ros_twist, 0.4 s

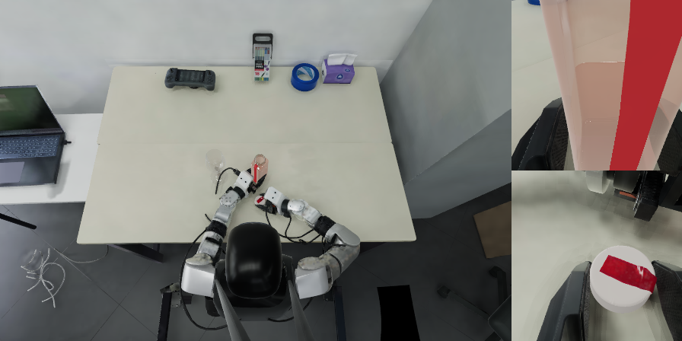R 290 -21 11, 34 78 -53, 91 -41 -2, 38. L 392 -17 40, 75 -64 -15, -65 -76 0, 43. Camera -48 10 1067, 40 -1 -92, 1 -100 2

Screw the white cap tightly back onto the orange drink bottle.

right_twist: {linear: {x: 0.012, y: -0.066, z: 0.143}, angular: {x: 0.00, y: -0.02, z: 0.18}}
right_gripper: {position: 0.000}
left_twist: {linear: {x: 0.000, y: 0.000, z: 0.000}, angular: {x: 0.00, y: 0.00, z: 0.00}}
left_gripper: {position: 0.000}
